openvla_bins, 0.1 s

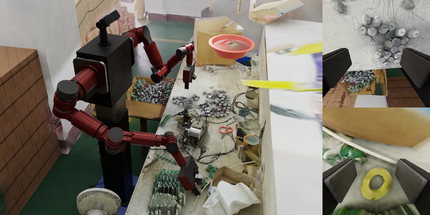R 184 400 1632, 49 79 38, -25 54 -80, 60. L 189 -164 2274, 1 81 59, -33 56 -76, 78. Camera 1276, 0 -83 -56

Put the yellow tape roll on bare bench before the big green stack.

129 127 127 127 128 127 191 128 128 128 128 128 128 254
